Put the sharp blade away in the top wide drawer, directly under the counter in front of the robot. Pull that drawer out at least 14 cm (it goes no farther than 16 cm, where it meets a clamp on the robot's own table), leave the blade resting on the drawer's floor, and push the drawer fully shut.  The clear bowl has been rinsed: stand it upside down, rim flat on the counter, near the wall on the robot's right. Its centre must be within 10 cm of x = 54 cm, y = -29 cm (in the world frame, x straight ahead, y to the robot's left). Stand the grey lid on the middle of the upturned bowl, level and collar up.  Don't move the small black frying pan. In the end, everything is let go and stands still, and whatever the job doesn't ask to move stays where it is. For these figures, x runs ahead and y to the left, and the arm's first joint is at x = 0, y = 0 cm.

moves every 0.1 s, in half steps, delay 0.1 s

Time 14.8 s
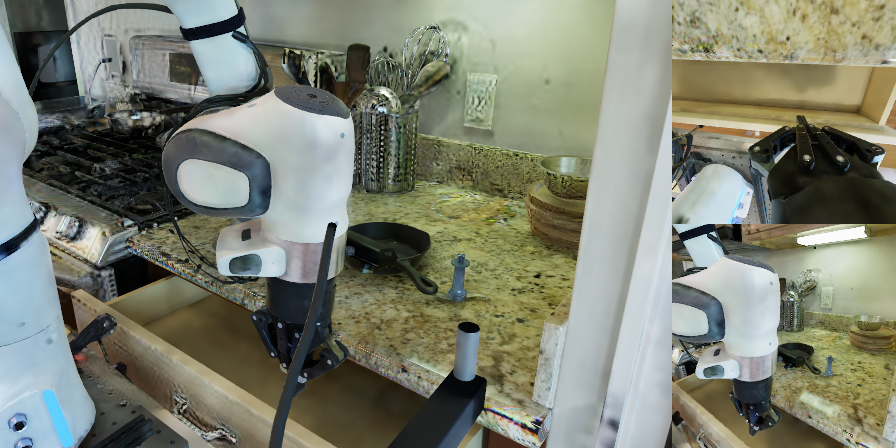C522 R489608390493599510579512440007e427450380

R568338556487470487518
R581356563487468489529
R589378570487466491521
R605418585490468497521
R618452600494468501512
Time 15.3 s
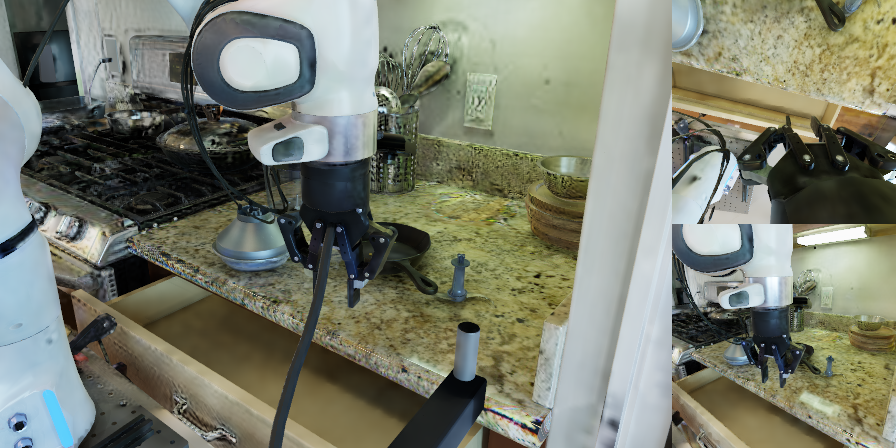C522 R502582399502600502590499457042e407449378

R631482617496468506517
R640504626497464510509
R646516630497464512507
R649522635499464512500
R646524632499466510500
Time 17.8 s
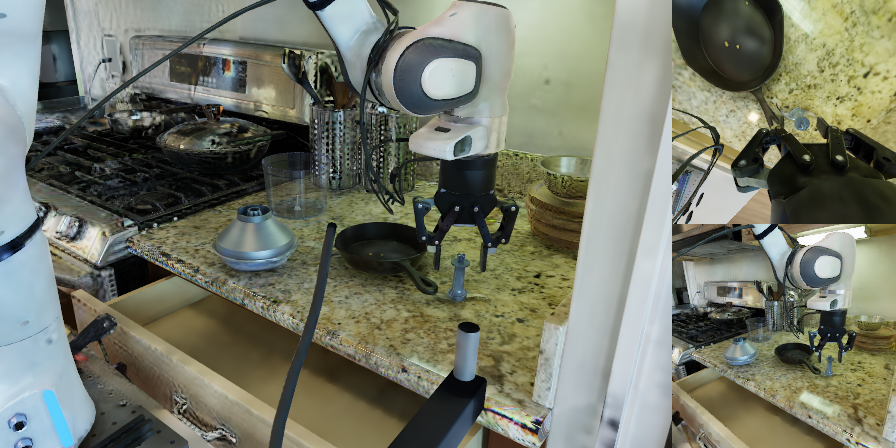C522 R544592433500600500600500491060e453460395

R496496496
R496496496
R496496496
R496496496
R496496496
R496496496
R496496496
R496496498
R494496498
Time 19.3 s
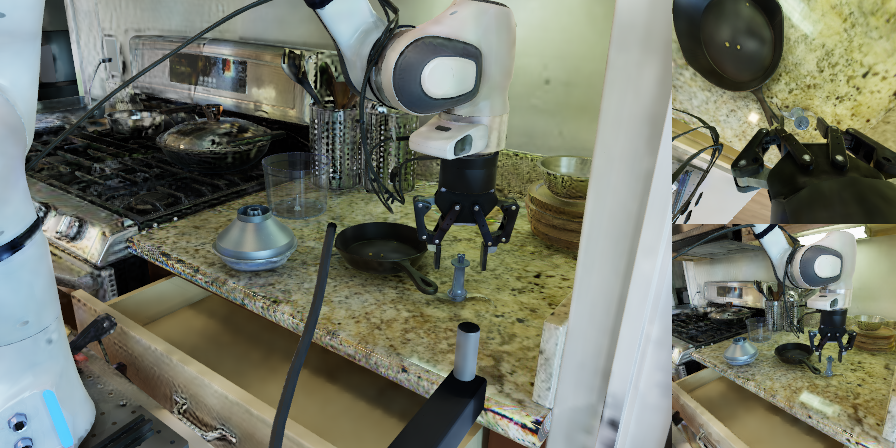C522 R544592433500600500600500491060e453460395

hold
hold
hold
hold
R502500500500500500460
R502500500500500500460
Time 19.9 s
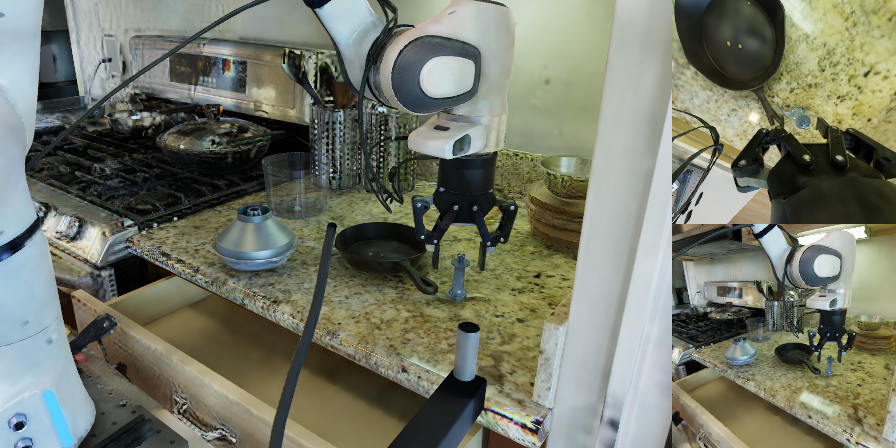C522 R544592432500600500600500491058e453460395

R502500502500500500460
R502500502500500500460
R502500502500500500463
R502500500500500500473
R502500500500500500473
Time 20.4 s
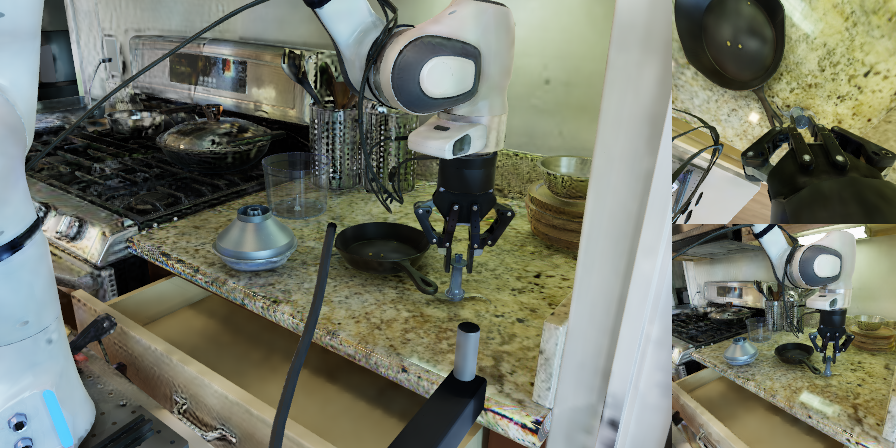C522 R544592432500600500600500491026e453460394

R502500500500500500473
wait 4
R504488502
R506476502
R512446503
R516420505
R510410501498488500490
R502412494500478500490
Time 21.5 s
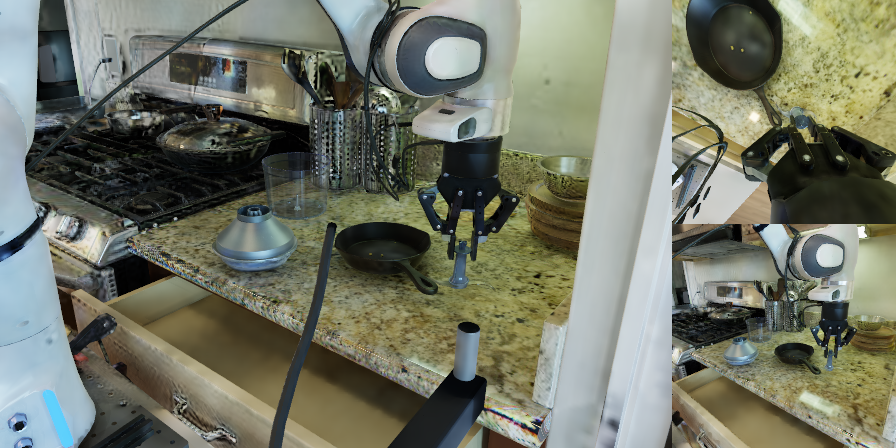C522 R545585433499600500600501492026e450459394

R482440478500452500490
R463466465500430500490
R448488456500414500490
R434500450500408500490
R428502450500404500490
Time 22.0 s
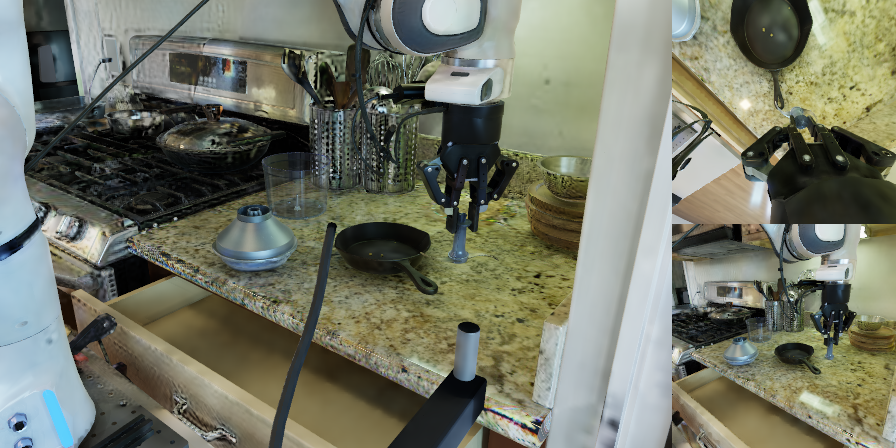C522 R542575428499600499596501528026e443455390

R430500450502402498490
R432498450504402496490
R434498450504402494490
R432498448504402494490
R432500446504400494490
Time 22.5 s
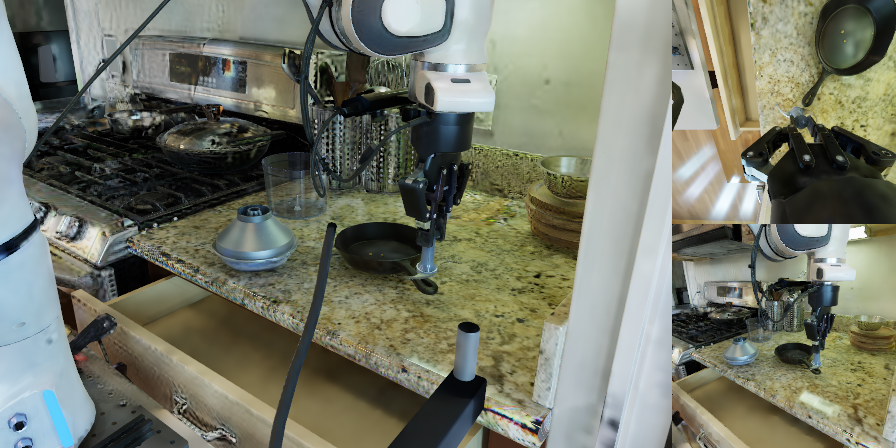C522 R530575419497600498561503579026e433451386

R430502444504400494490
R430502444504400494490
R430504444505402492490
R428504444505402492490
R426506444505400492490
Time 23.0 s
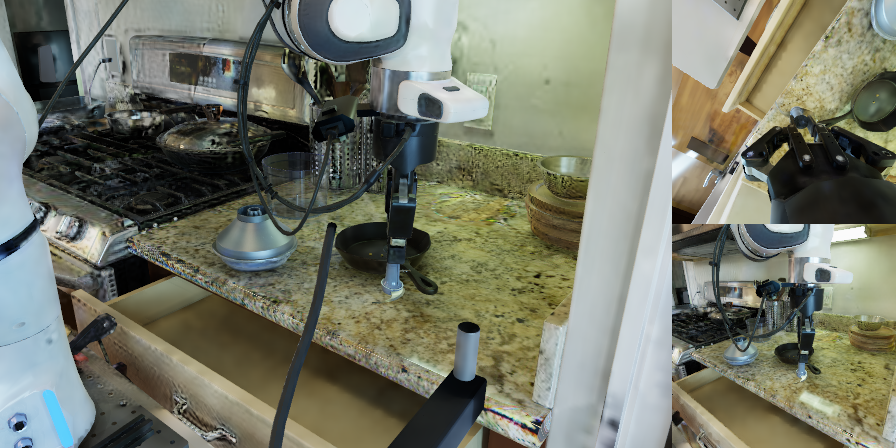C522 R517576409496600498502502600026e421449382

R426506444505400492490
R429508442503400492490
R429508442503400490490
R440524453503414490490
R451538462503426490490
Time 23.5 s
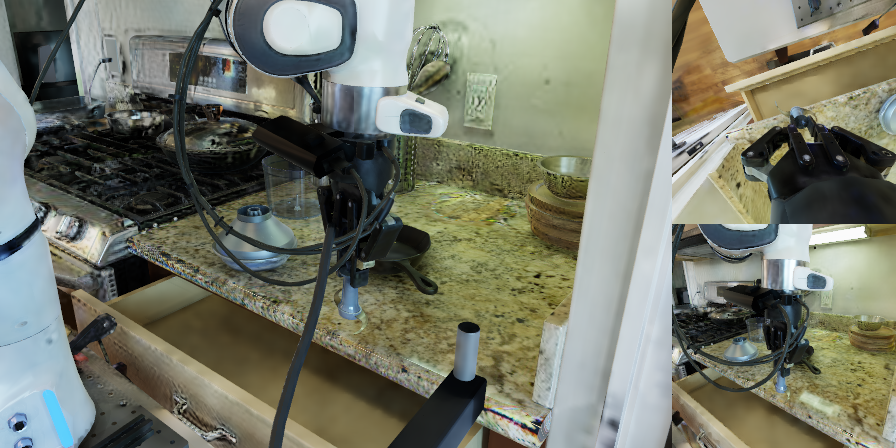C522 R503578398495600499444498583026e409449376

R470568479503450490490
R487590491501470490490
R498610498501484492490
R506622500499490494490
R510630499496494498490
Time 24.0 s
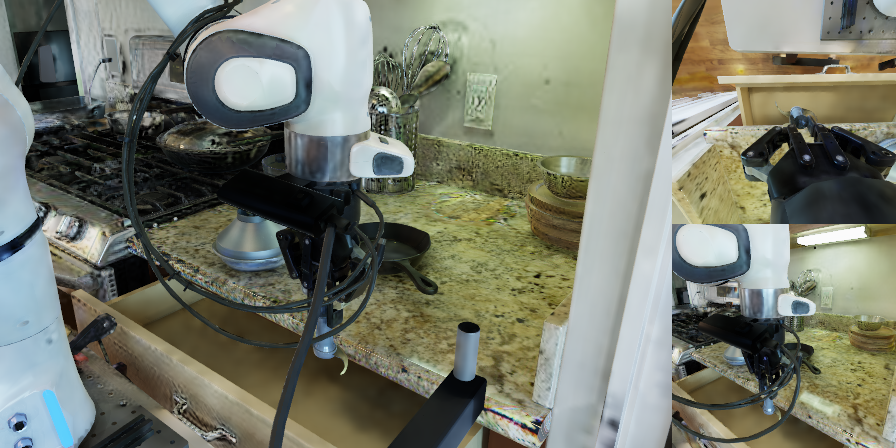C522 R497590394499600501425498566026e410449374

R514634499
R516634501
R516632499
R520616496
R522600496496496496490
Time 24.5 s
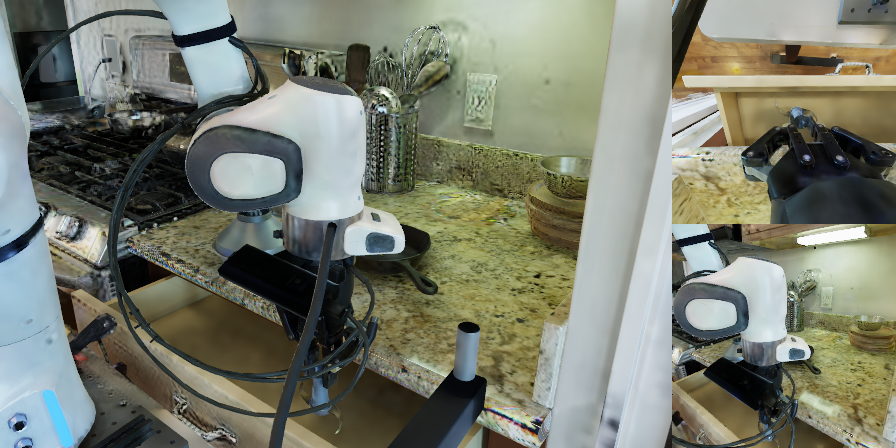C522 R495611394498600501424498565026e434451383

R524580498496496496490
R522566496496498496490
R523548494
R523536494
R520522496499498494490
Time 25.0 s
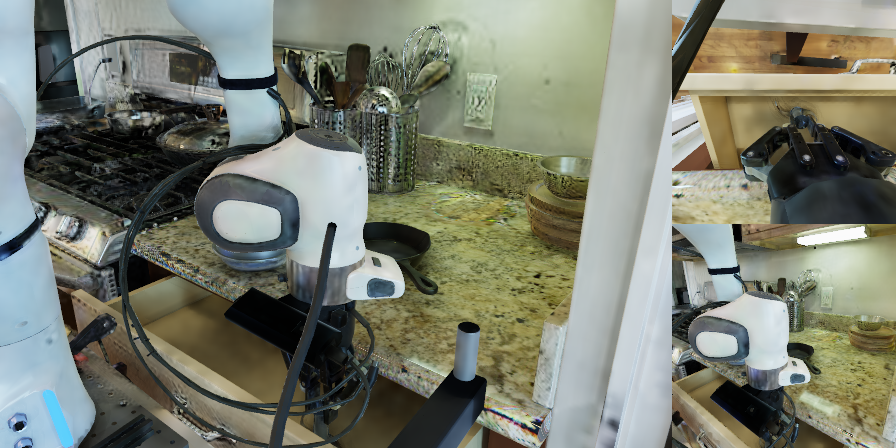C522 R496624394497600500424498565026e450458390

R520514496499498494490
R518508496499498494526
R516506495499500494526
R516506495499500494526
R516506495499500494519
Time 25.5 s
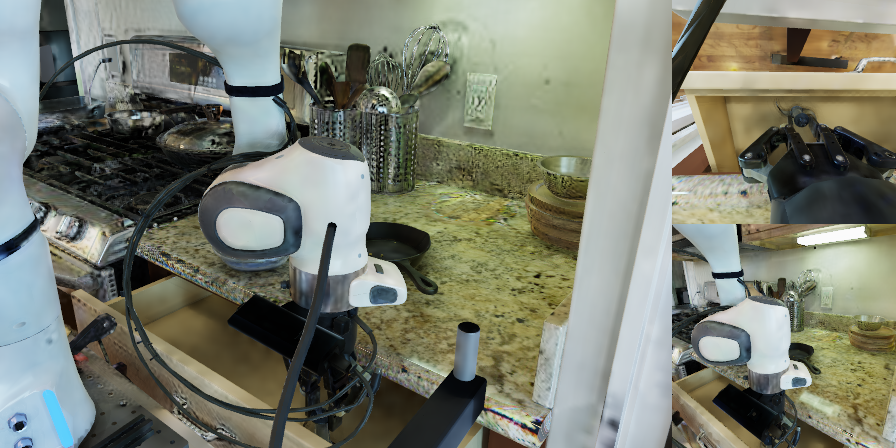C522 R496625394497600500424498565038e453459391

R512506497498500496509
R508506499
R504504498
hold
hold
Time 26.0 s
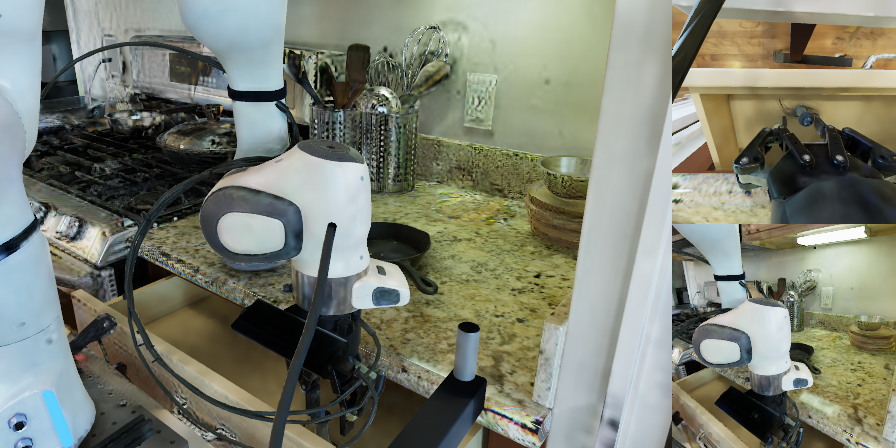C522 R498626394500600499424500565052e454460391

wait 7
R498490502
R498482502502500502500
R498462502506500504500
R498442502507500509500
R496426502509500511500
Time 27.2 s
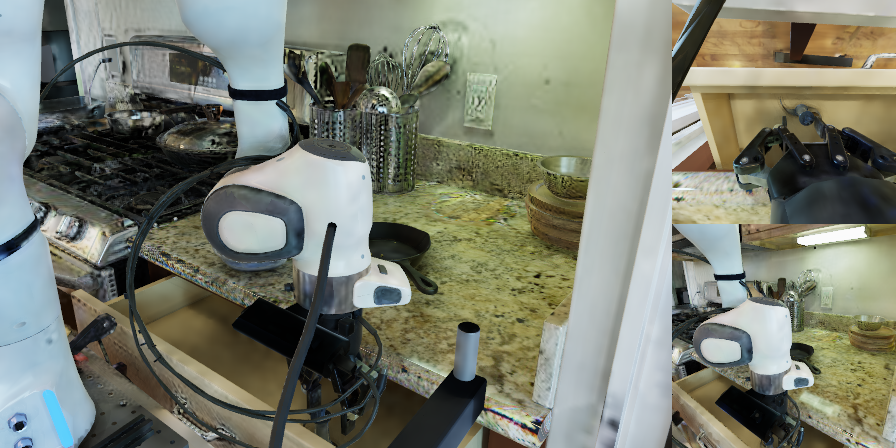C522 R498625394499600500424499565052e453459391

R496416502511498511500
R490414497511498511500
R487416493511496513500
R475432466511498513487
R465446441511498515487
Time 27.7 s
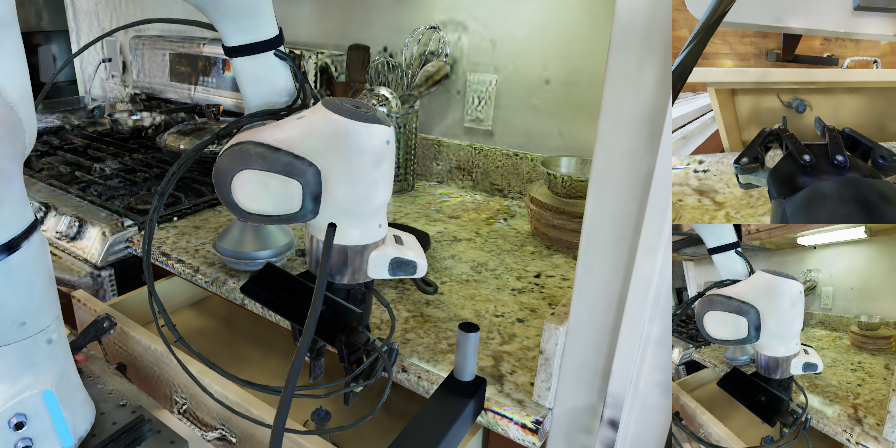C522 R499613394493600507424490565051e441453385

R453464412511498517474
R443478393511498517484
R437486386513498517469
R435490386513498517479
R442500403511496515479
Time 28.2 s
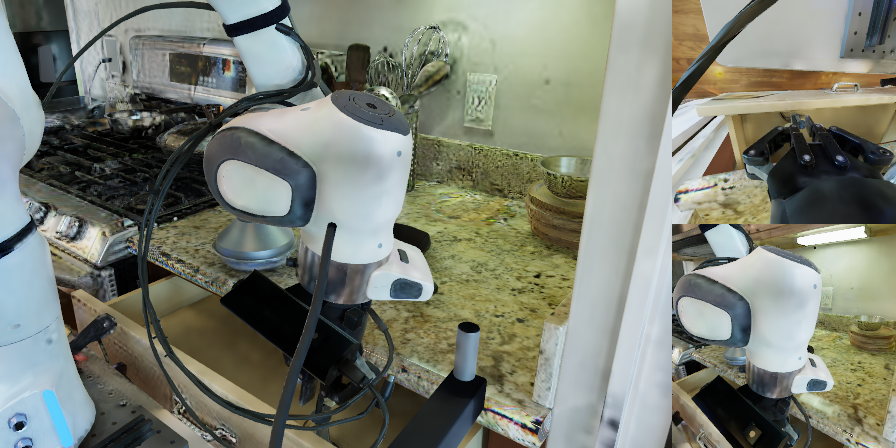C522 R493609379484598514426479564016e434451379

R450510422509496513489
R468530453505496510492
R480550476501496508500
R491560493501498508500
R502564500
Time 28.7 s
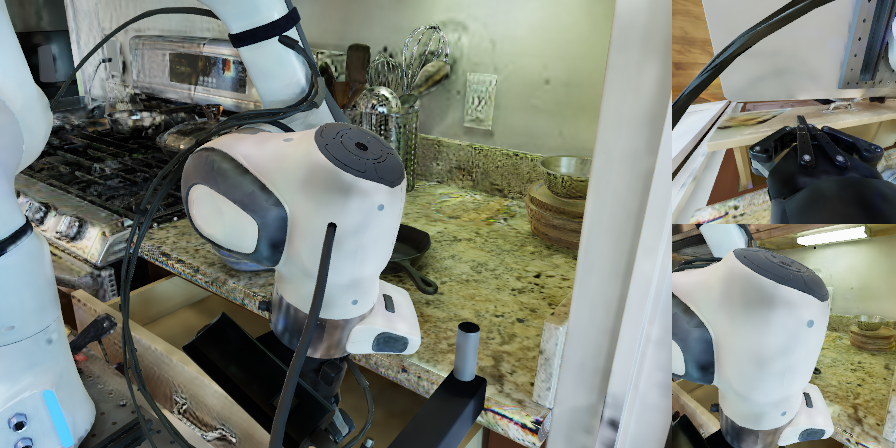C522 R486612368480596520427472562000e437452376

R513552511500500502500
R522538520502500498500
R530524531506502495500
R533516535509504493500
R539514543515506487500
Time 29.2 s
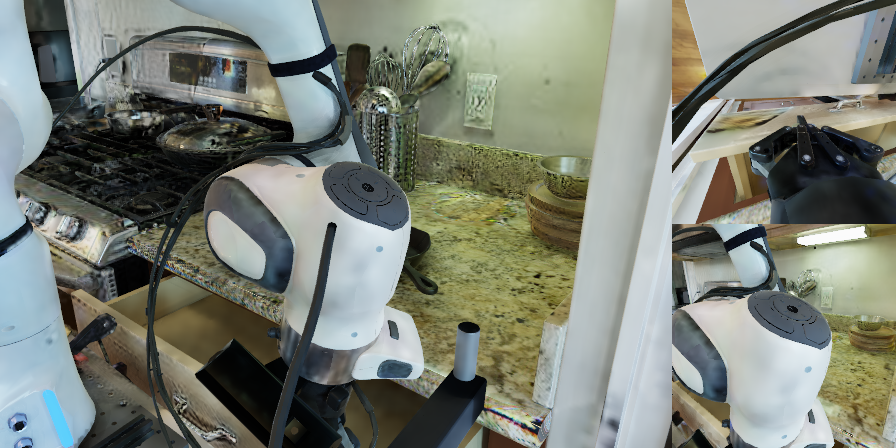C522 R488619371481596523427471562000e447455378

R546514554522508482500
R555516567528510478500
R560516573530510476500
R562518573530510474500
R560520575532510473500
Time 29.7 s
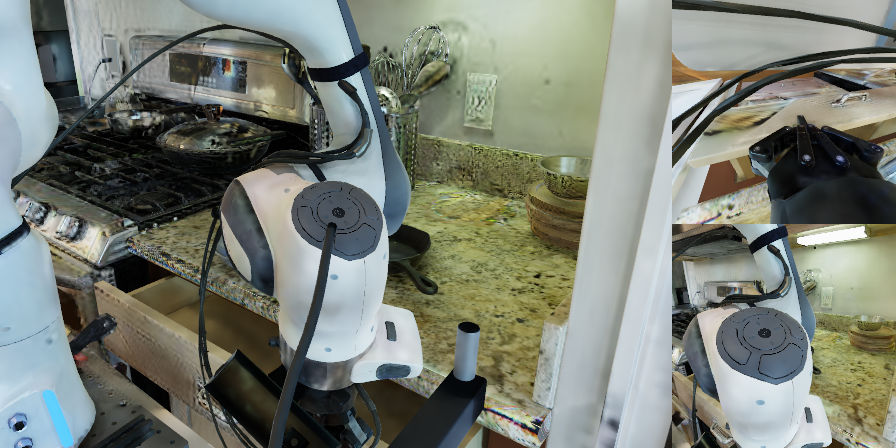C522 R495621381496593537427472562000e451457379

R558522573534510473500
R556522573535510471500
R556522569535510471500
R556520569532510473500
R553516561528508478500
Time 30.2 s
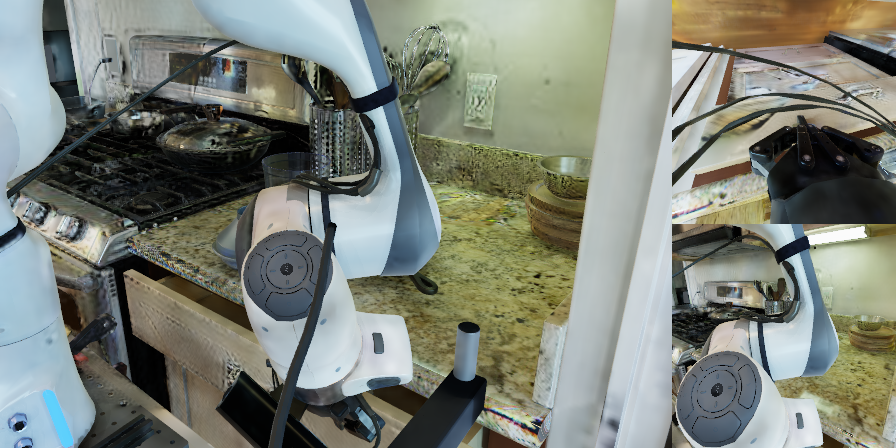C522 R503624393515584552426475563000e458461378

R548512554521506484500
R544506550517504489500
R540502547515502491500
R536500545513502493500
R535500543513502493500
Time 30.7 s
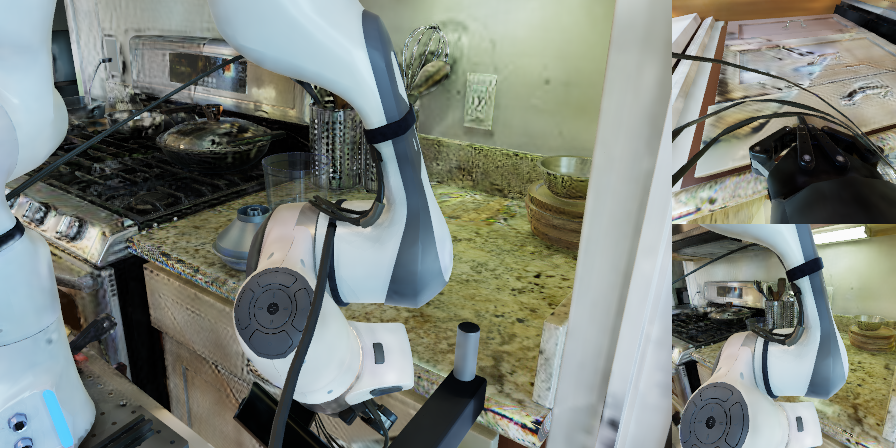C522 R509626400525577559426475563000e463465377

R527500536510502495500
R524498530510500497500
R518498524508500497500
R516498521508500499500
R516498521508500499500
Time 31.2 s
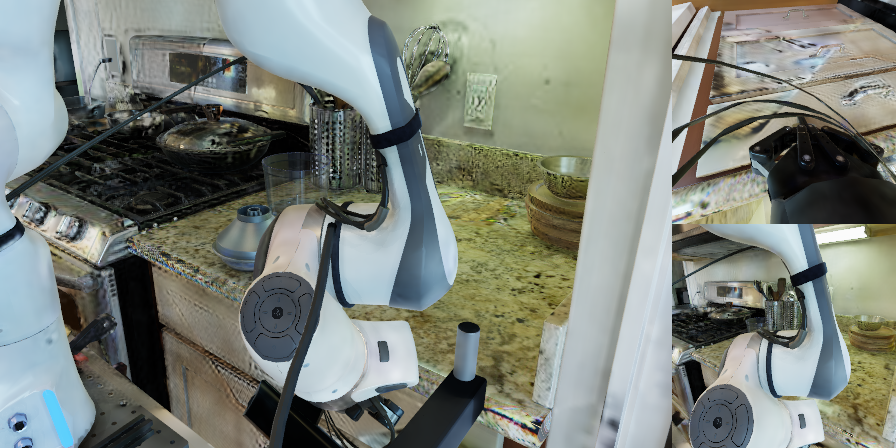C522 R512626403527575560426476563000e464466377

R516498521508500499500
R516498521508500499500
R516498521508500499500
R516498521508500499500
R516498521508500499500
R509492513508500499500
R502488504508500499500
R483476483508500499500
R467462463508500499500
R457430456506498499500
R453400456506498499500
R462360475506500499500
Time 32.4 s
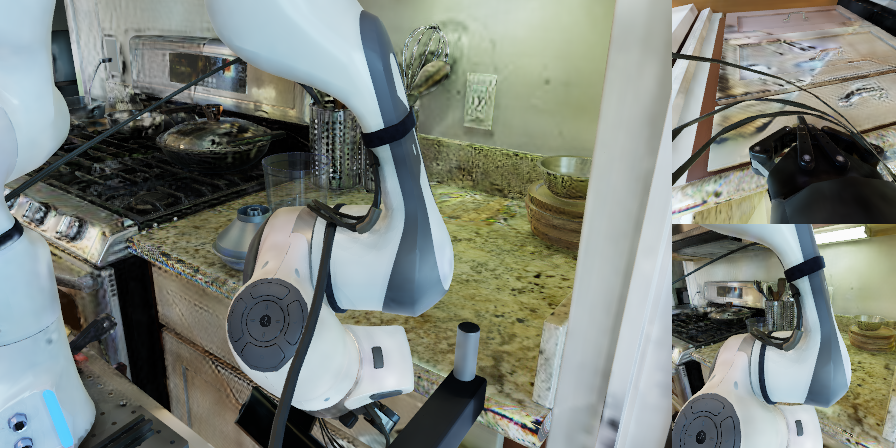C522 R510623398527575561426476563000e460463375

R468330493506500500500
R479312512506496497514
R486306525507490491506
R495316542507484483514
R502330554508478479505
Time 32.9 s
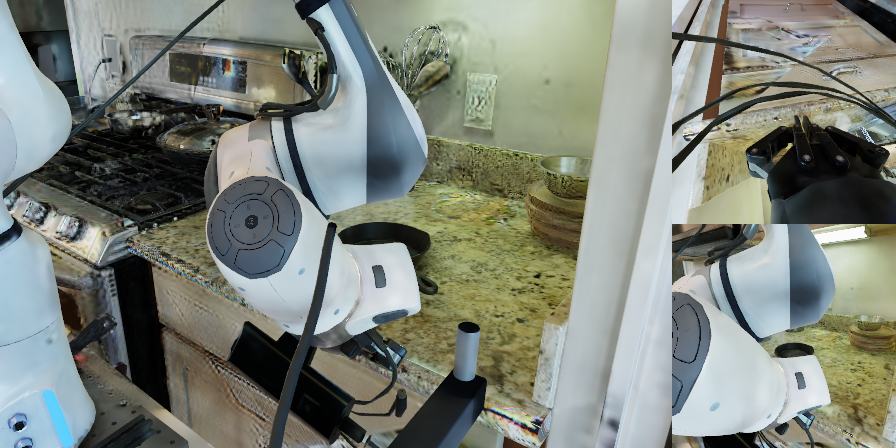C522 R511597397528572563422479559010e434452377

R505358581510474481512
R511384603509472485500
R514410626509472493506
R521428638508472497500
R524446648508474499505
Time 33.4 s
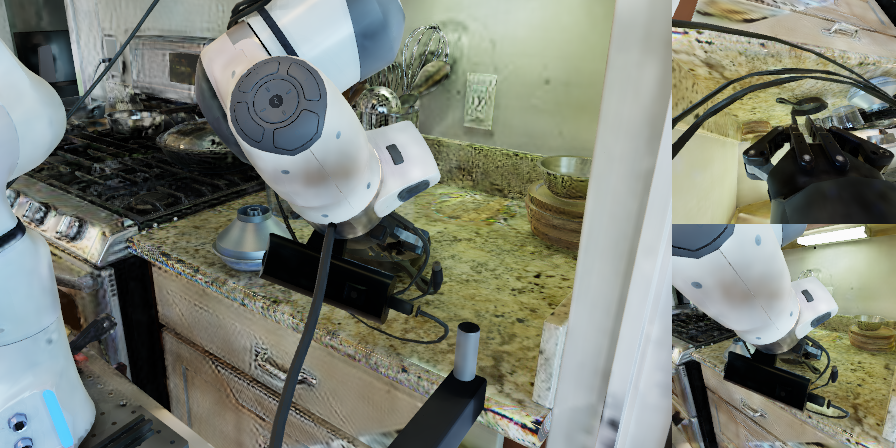C522 R516572413528564572411489545022e414449380

R525458653508476497500
R521478658510476499505
R517494660510476499500
R513508662508478499505
R511516661508478497500
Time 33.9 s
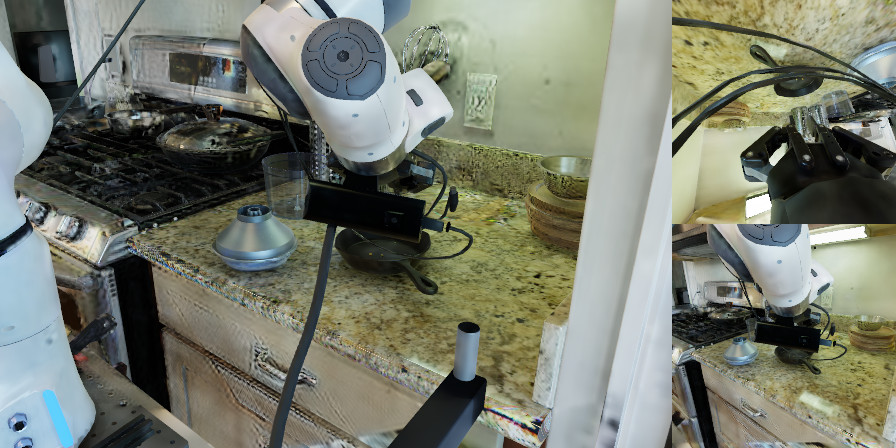C522 R519563443519558580405491529029e417449383

R501520659506478497500
R495520658506478495500
R487518657506478495505
R483518659506480495505
R473518656504480494505
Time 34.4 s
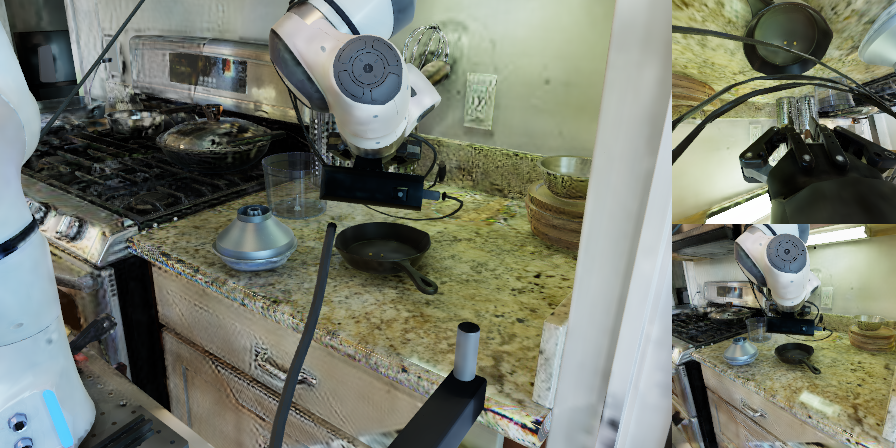C522 R516563473509551585401494514035e428451389

R467520656504480494500
R457522653504480494500
R449522652506482495500
R445524650506482495500
R444526648506482495500
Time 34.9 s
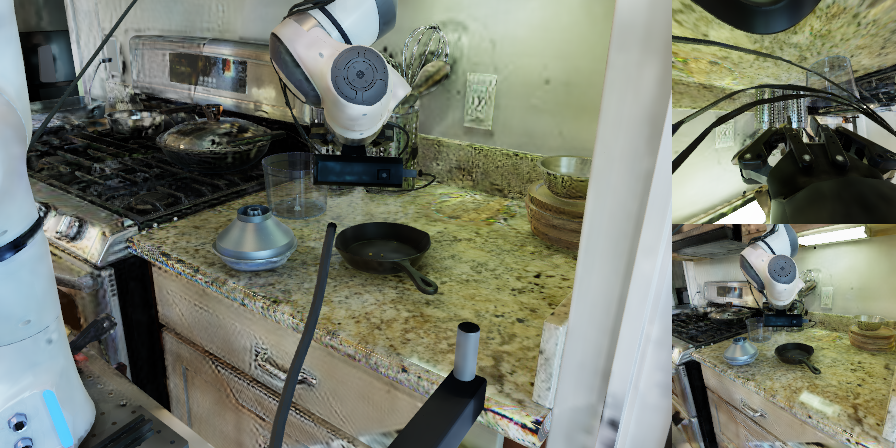C522 R506564502499547588400497500037e437454396

R458534625504486496500
R473544602502490496500
R492556572
R506562551
R511560537
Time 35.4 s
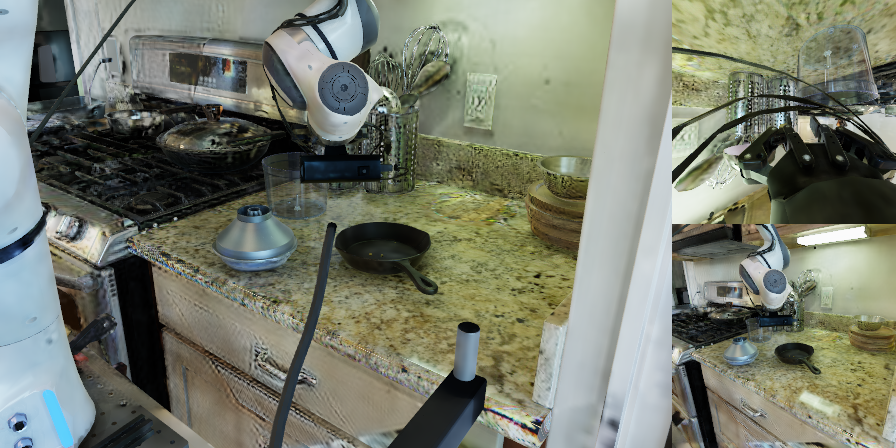C522 R497569522493544590400500492037e444459405

R512554529
R510542523
R508530519
R507520515
R505512510
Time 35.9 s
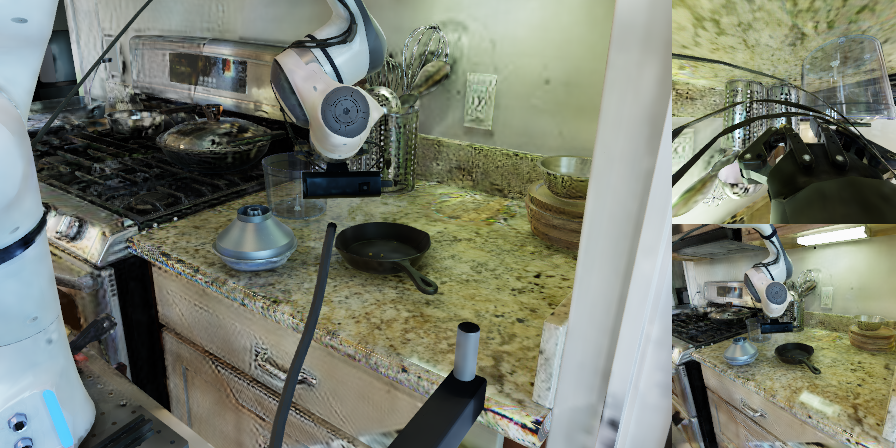C522 R497576526493543590400500492037e450463409

R503508506
R504508504
R504508504
R504508502
R502506504
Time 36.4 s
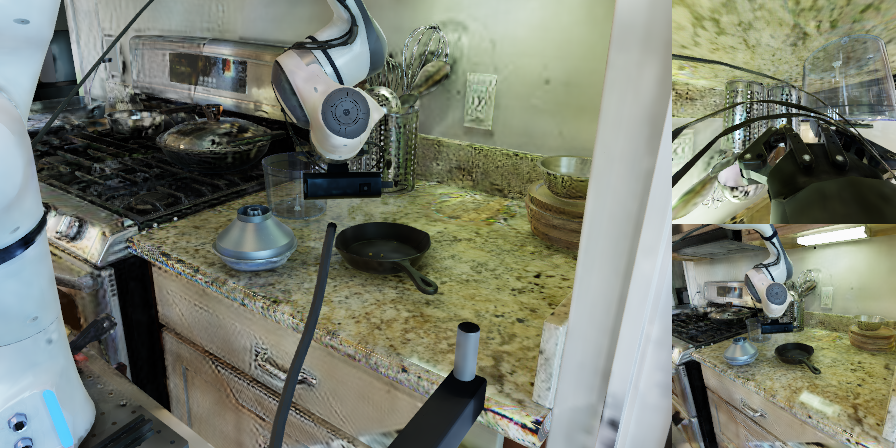C522 R498577526493544590400500492037e451464409

R502506502
hold
hold
hold
hold
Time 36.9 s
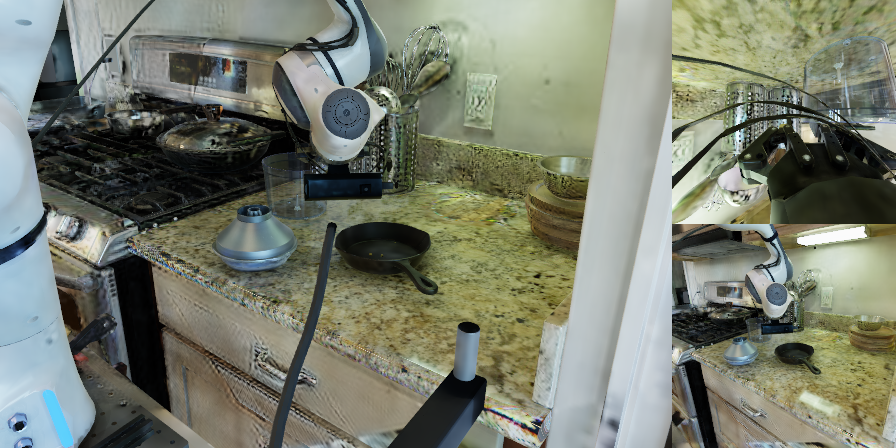C522 R498578527493544589400500492037e451464410

hold
R496498504500500502484
R491496509500500502484
R491498509500500502465
R493498507500502502475
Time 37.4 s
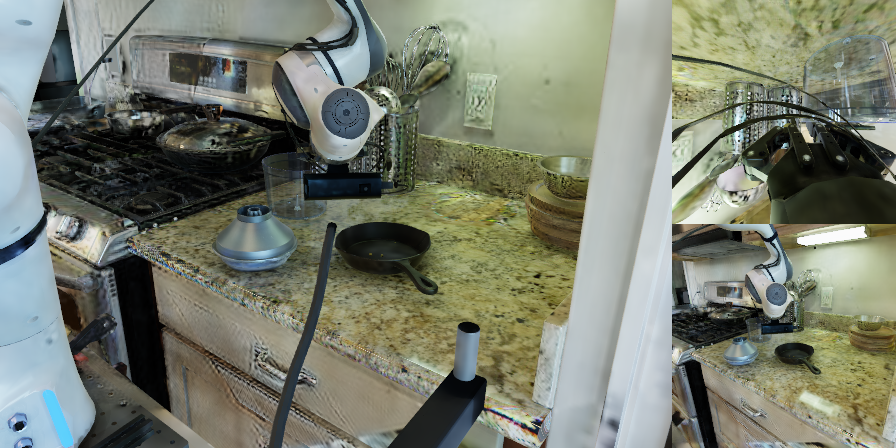C522 R497578527493544589400500492023e451464410

R496500504500502502479
R500500502500502502486
R500500502502502502495
hold
hold
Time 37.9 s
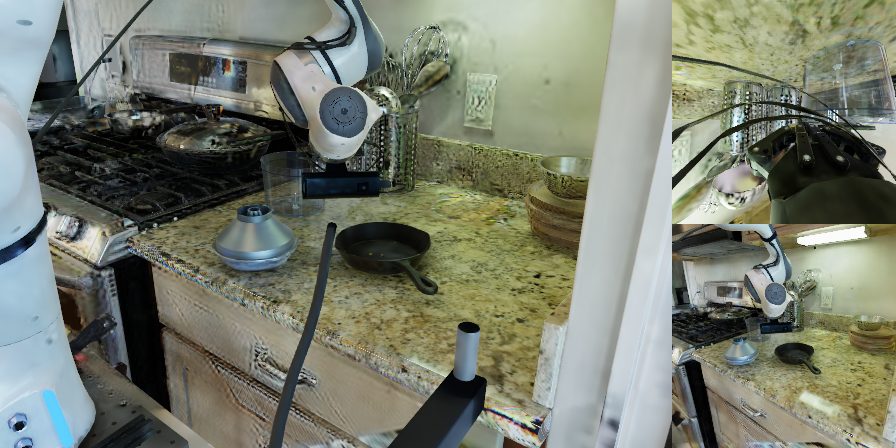C522 R497578528493544589400500492004e451464410

hold
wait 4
R496488500
R496476498
R495452494
R495426488500502502496
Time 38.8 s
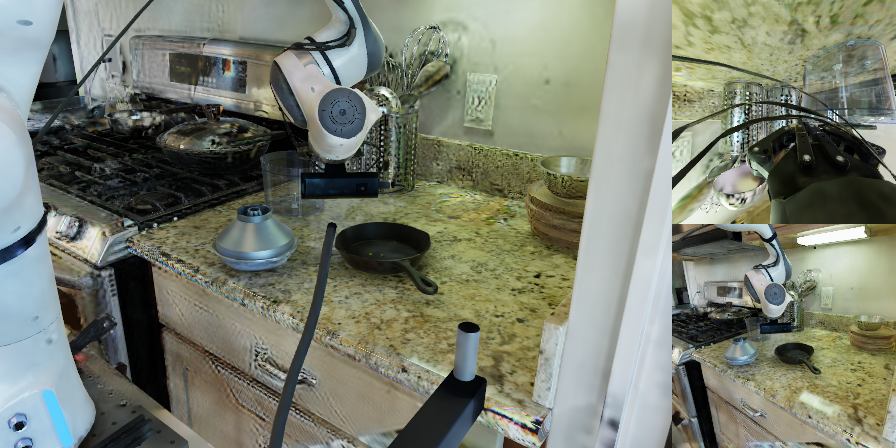C522 R497578528494544590400500493004e451464410

R503422464499510516496
R507428440498520528496
R516452409496528544496
R524472386496536554496
R532482380499540560496
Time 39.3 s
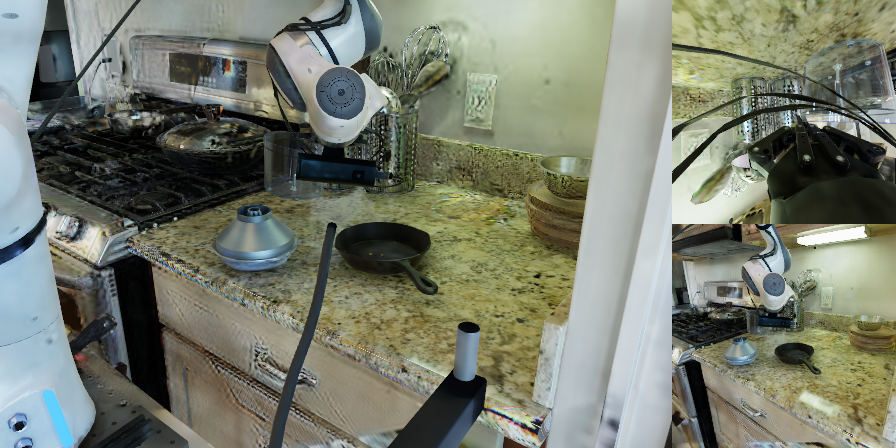C522 R500569524498543590401487504004e446460406

R536484385503544564496
R537480395505544567496
R538478403507546567496
R540474409510546567496
R539474413513546565496
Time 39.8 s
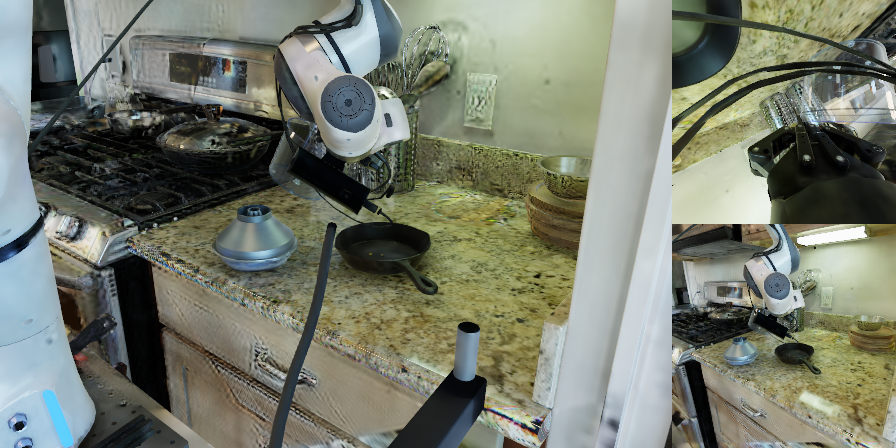C522 R509571506506544590418451529004e444457400

R541474417515544565496
R541474419515544565496
R542472423516544568496
R542472425518544568496
R542472427520544568496
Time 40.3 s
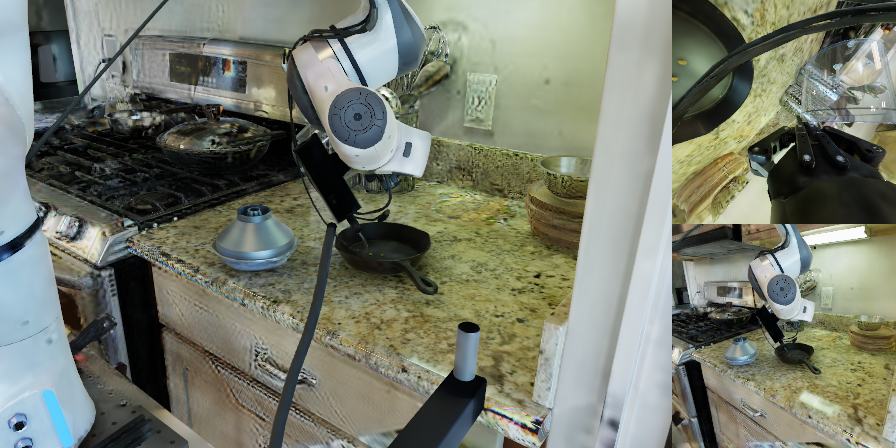C522 R519570493514542590453423543004e443456396

R540472429520544568496
R540474431522542568496
R540472433525542566496
R540474435527542566496
R540476435529542567496
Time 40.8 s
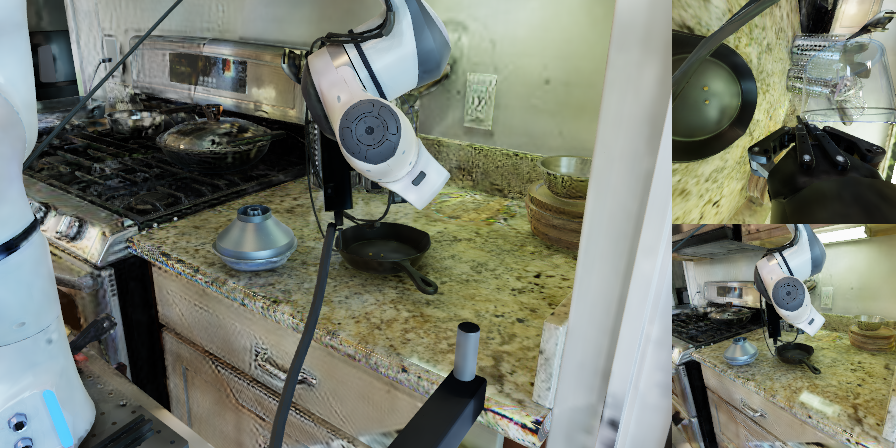C522 R529570482522539589499409540004e445456393

R537478439531540567496
R537480441533540567496
R537484445535538567496
R537488447537538567496
R536494449537536567496
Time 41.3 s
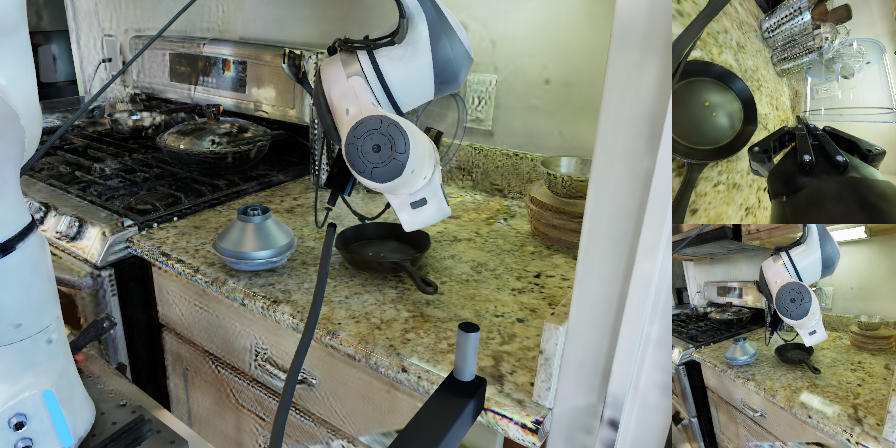C522 R538568472531535589543412520004e446456391

R536498451539534567496
R536502453541534568496
R538504453543532566496
R540506457543532566496
R540508457545530566496
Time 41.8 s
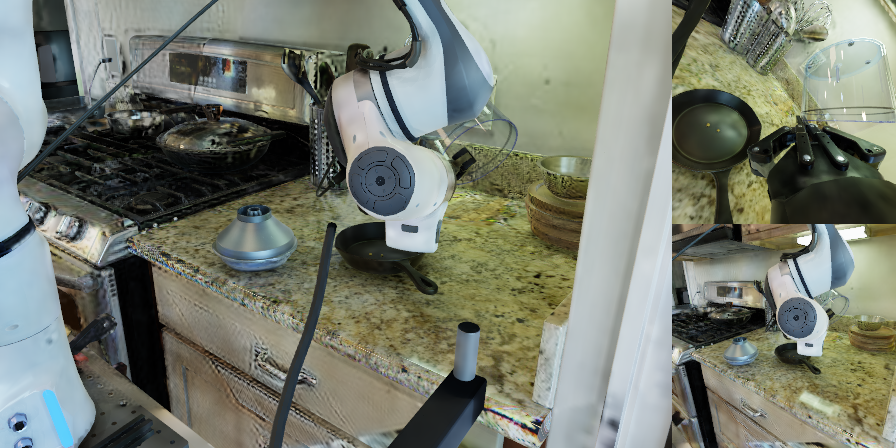C522 R545570464537529588575434490004e450458389

R541512461547530566496
R541514463549528564496
R539518465549526564496
R537522467551524564496
R537526469551522564496
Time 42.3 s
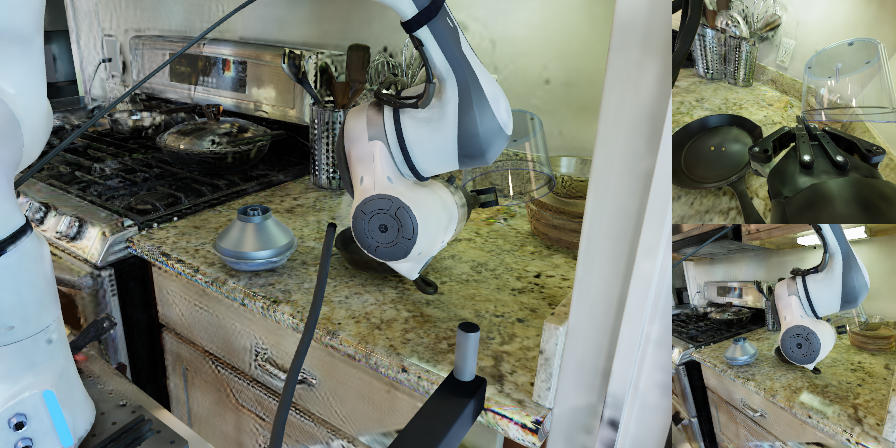C522 R551574457544522587589472463004e457462387

R535528471553520563496
R532532475555518563496
R530534478555516563496
R524534482550514554496
R521534488542510546496
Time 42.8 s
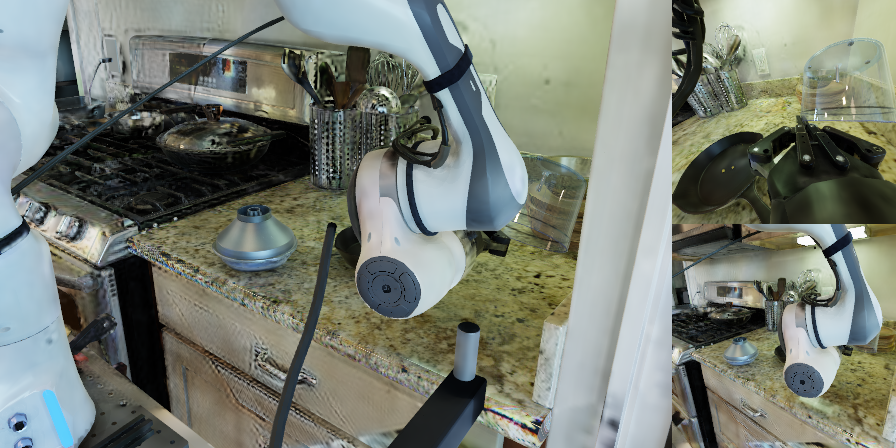C522 R556582452548514587585518450004e467468385

R515528493530506531496
R510524497520502520496
R508512501515502511496
R506504500511500507496
R504502498509500507496
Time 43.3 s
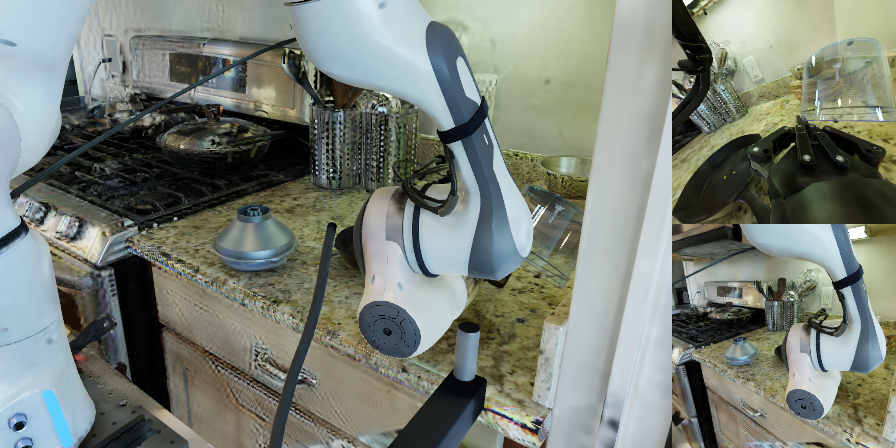C522 R558589451550509586579536450004e473474383

R500502498507500507496
R500500496505500506496
R498500496505500508496
R498500496505500508496
R498500496505500508496
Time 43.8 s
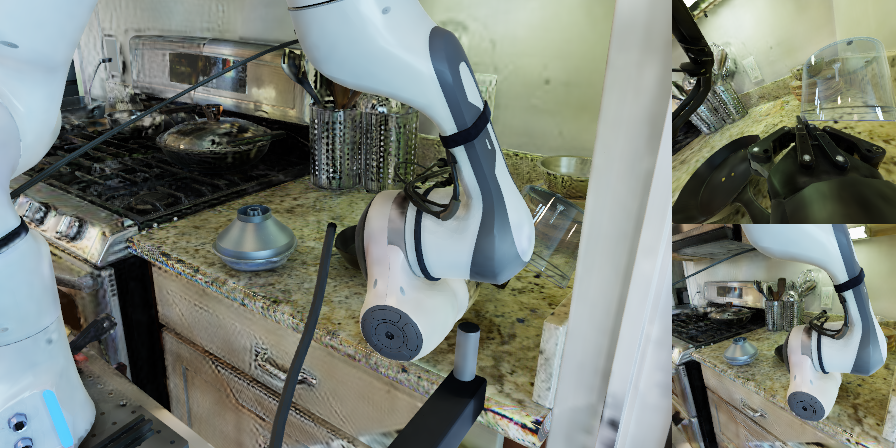C522 R558589451550508586579536451004e474475383

R498500496505500506496
R496502498503500506496
R496504498
R494504498
R494504500
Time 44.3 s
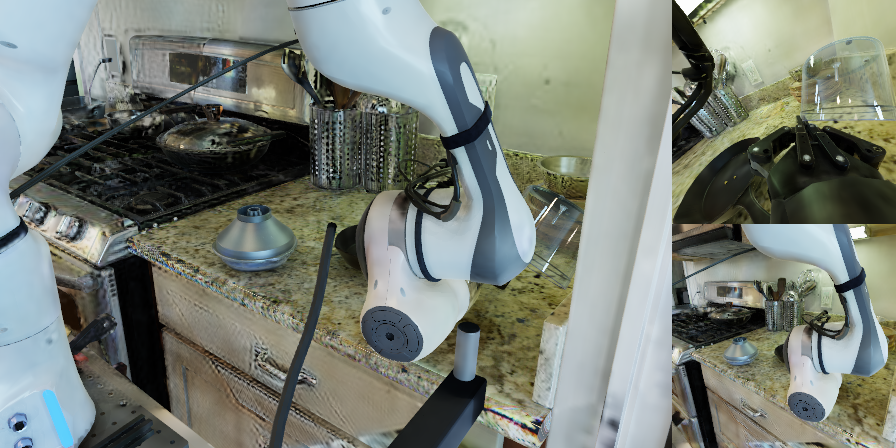C522 R559588451550508586578540451004e474475383

R494504500
R494504500
R494504500
R494502500
R496502502
R496500502
hold
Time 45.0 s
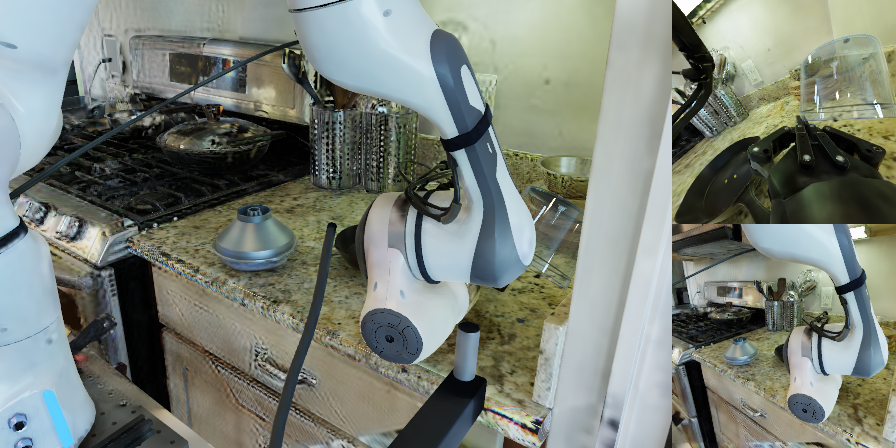C522 R558589451550508586578540451004e475475382

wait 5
R500498502500500498540
R500498502500500498540
R500498500500500498540
R504496500500500498534
R506494500500500498525
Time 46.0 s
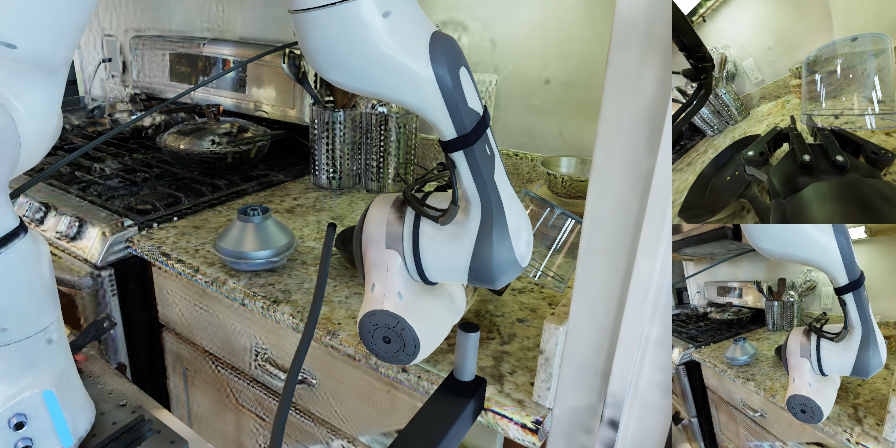C522 R557590451549508587577541452029e475475382

R506494500500500498515
R506494500500500498506
R506494500
R506494500
R504496500
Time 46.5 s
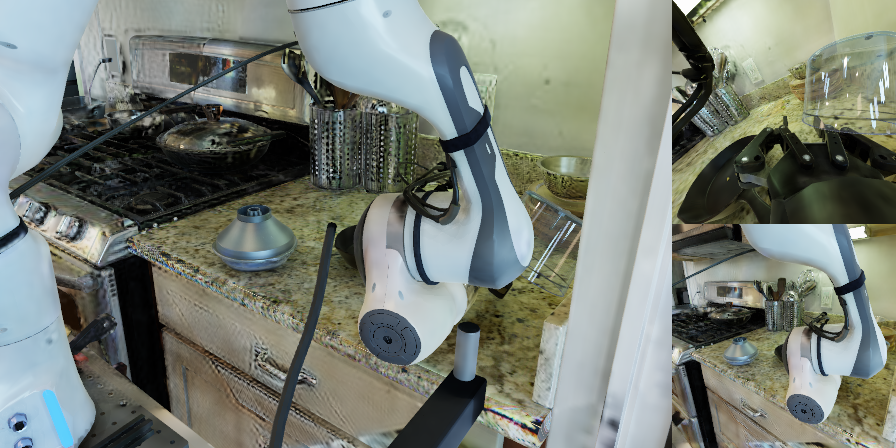C522 R558589451549508587578541452049e475475382

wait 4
R498500500498500500500
R496500498
R492502495492500503500
R491504493490500505500
R487506491485500507500
R483504491485500509500
